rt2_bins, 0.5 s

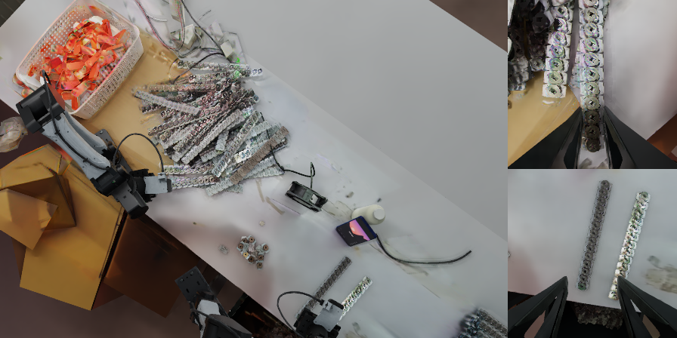R 271 -494 87, 33 19 -92, 47 -89 -2, 68. L 75 110 29, 37 -12 -92, -45 -89 -6, 30. Camera 251 -194 1323, 9 13 -99, 83 -56 0

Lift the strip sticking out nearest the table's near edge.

0 136 169 153 128 127 165 77 109 134 134 121 134 132 255
